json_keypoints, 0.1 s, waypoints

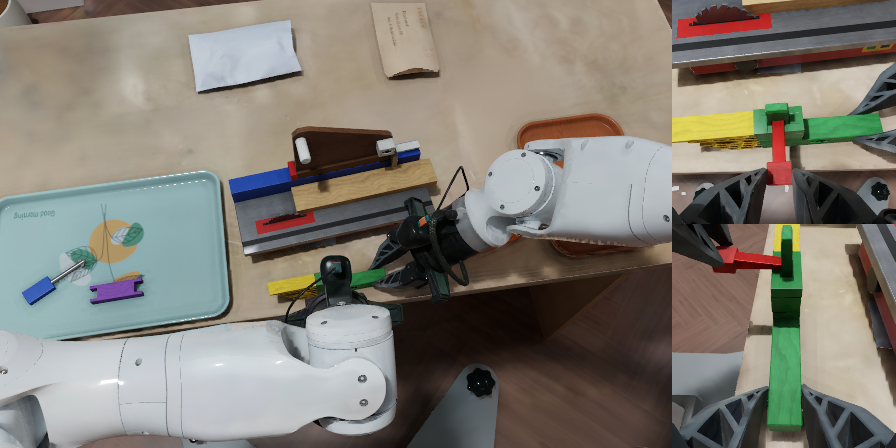R 384 -62 18, -5 71 -71, 100 7 0, 18. L 335 14 66, 53 -1 -85, -2 -100 0, 14. Camera 87 43 824, 43 -6 -90, -14 -99 0
{"right": {"points": [390.2, -147.0, 103.0, 365.6, -63.5, 18.2, 403.2, -61.0, 18.2]}, "left": {"points": [270.7, 14.6, 167.8, 334.3, -3.5, 66.2, 334.9, 30.6, 66.3]}}

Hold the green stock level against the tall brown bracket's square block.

{"right": {"points": [390.2, -146.9, 102.9, 373.9, -63.2, 17.9, 393.8, -61.9, 17.7]}, "left": {"points": [271.4, 15.3, 167.9, 334.8, 3.7, 66.2, 335.3, 23.7, 66.2]}}
